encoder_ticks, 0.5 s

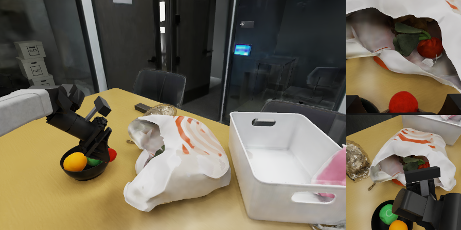R joints 31 96 89 -61 36 52, 346 121 126, 57 -35 -74, -49 -87 4, 38. Camera 72 -319 510, 74 49 -46, 54 -84 -2
2398,3138,3060,1356,2463,2638,38

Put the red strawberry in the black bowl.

2447,3213,3166,1347,2306,2412,33
